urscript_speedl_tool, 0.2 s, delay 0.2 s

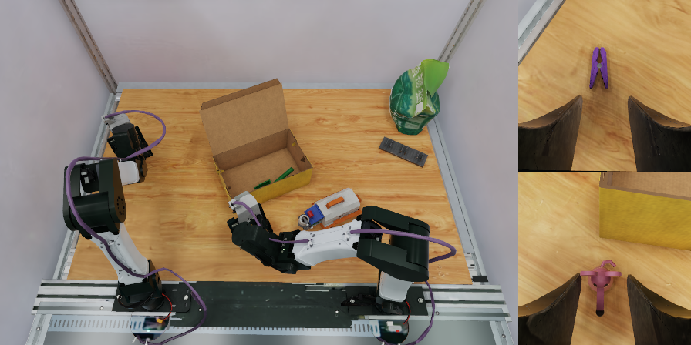R -51 910 357, -43 51 75, 85 -4 52, 49. L -416 914 617, -40 50 77, 88 -2 47, 45. Camera 956, -1 87 50, 100 1 0

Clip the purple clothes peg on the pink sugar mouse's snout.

speedl(in_tool([0.007, 0.001, -0.058, -0.01, -0.01, -0.01]), a=5) # right
rq_move(112) # right
speedl(in_tool([0.001, -0.011, 0.000, 0.00, 0.00, 0.00]), a=5) # left
rq_move(121) # left
